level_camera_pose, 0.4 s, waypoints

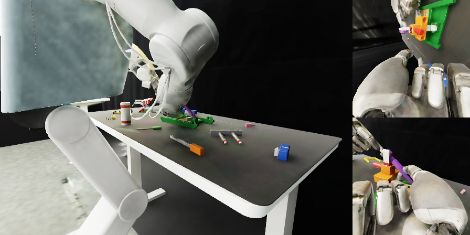R 31 104 903, 32 -28 91, 43 -81 -40, 9, tips -32 -87 197, -29 -100 196, -18 -75 101, 2 -78 93, 20 -85 82. L -13 77 1025, 48 48 -73, 35 66 66, 23, tips -45 84 194, -44 115 195, -21 77 100, 0 79 94, 18 86 83. Camera 200, 0 19 98, 100 0 0
R508526476532472591543419460009t500500500i500500500m500500500r500500500l500500500 L497519506548548427535566566023t500500500i500500500m500500500r500500500l500500500

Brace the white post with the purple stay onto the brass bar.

R507526476532471590544420459000 L497519506548548427535566566025i500499500
